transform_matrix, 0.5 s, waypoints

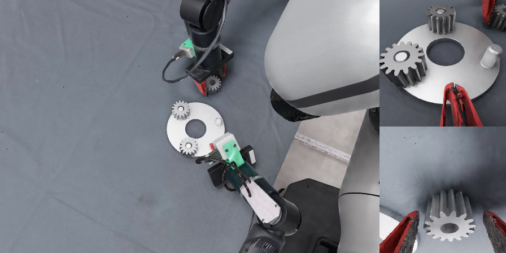R 308 -180 25, -22 8 -97, -36 -93 0, 62. L 238 -33 17, 74 -45 -49, -52 -85 0, 0. Camera 179 217 814, 16 -32 -93, -90 -44 0
right matrix: 0.908 -0.357 -0.221 0.308 -0.348 -0.934 0.080 -0.180 -0.235 0.004 -0.972 0.025; gripper: 0.062
left matrix: 0.419 -0.522 0.743 0.238 -0.257 -0.853 -0.455 -0.033 0.871 0.000 -0.492 0.017; gripper: 0.000

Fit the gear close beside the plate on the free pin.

right matrix: 0.912 -0.354 -0.207 0.311 -0.345 -0.935 0.078 -0.178 -0.221 0.001 -0.975 0.021; gripper: 0.028
left matrix: 0.414 -0.524 0.744 0.239 -0.255 -0.852 -0.457 -0.034 0.874 0.000 -0.487 0.017
